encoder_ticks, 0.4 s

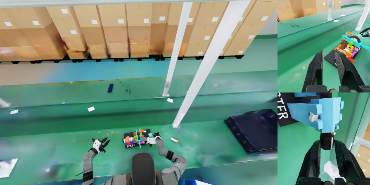R joints -37 -47 49 -21 -37 55 41, 341 -146 84, 71 4 -71, 71 4 71, 21. L joints 12 67 31 -4 -58 16 -55, 280 252 234, 73 -64 -23, -66 -75 0, 20. Camera -47 25 1129, 66 -4 -75, -7 -100 -1
1631,1513,2605,1811,1622,2674,2520,21,2181,2810,2398,1999,1394,2232,1424,20

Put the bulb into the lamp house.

1612,1538,2637,1802,1597,2715,2535,0,2181,2810,2398,1999,1394,2232,1424,19
